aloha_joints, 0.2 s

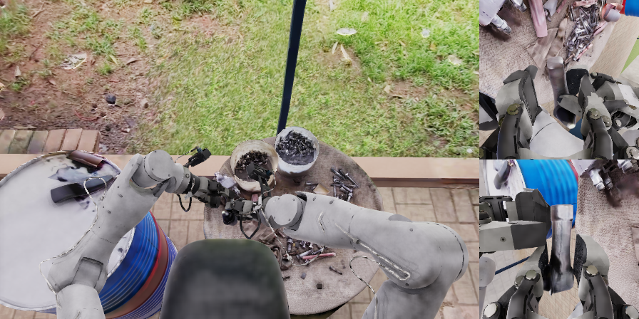R joints 57 -74 -64 -115 105 -9 6, 415 5 153, 31 67 -68, 0 -71 -70, 30. L joints 29 -61 -49 -90 -7 42 -79, 444 26 163, -1 -71 -70, 0 -70 71, 43. Camera 64 -34 1136, 46 2 -89, 2 -100 -1
[0.505, -1.061, -0.860, -1.569, -0.129, 0.725, -1.371, 0.36, 0.993, -1.286, -1.113, -2.012, 1.829, -0.155, 0.106, 0.24]

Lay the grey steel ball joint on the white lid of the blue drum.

[0.499, -1.082, -0.800, -1.549, -0.155, 0.715, -1.307, 0.35, 0.989, -1.285, -1.112, -2.008, 1.830, -0.157, 0.112, 0.00]
